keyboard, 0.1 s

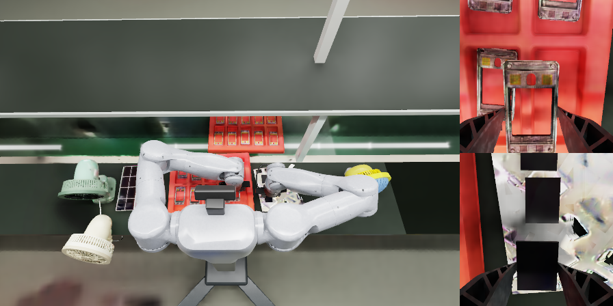R 172 1219 403, 0 100 -1, 100 0 6, 35. L 7 1201 419, 0 100 1, 100 0 4, 48. Camera 1275, -1 88 47, 100 1 0

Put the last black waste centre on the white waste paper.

R> d1 f12 x5 L> d7 f12 w1 x5
